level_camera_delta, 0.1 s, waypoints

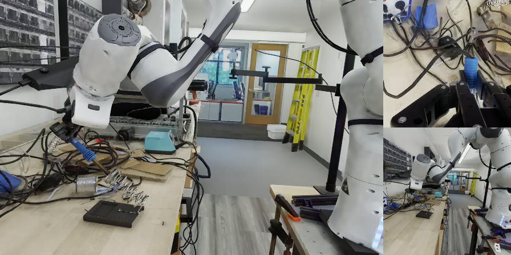R -296 171 632, -51 68 52, 44 -32 84, 17. Camera 371, 1 21 98, 100 -5 0

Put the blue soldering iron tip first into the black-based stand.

R509504498500499500483
